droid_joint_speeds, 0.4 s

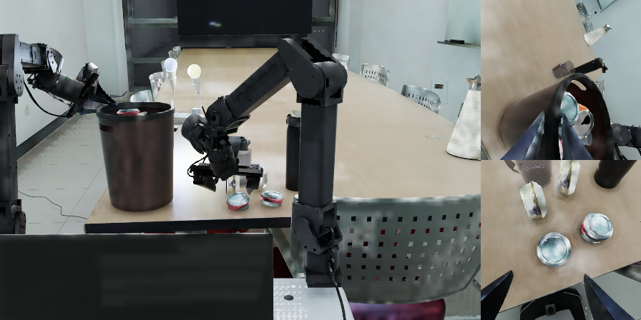R joints 48 90 54 -34 34 56, 291 -127 66, 59 -16 -79, -27 -96 0, 84. L joints 3 105 97 -48 56 0, 438 190 244, 37 -80 -46, -41 -59 70, 19. Camera -854 -151 488, 96 0 -29, 0 -100 -1

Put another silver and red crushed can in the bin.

[0.01, 0.01, 0.01, -0.01, 0.01, 0.01, 0.05, 0.00, 0.00, 0.00, 0.00, 0.00, 0.00, 0.84]
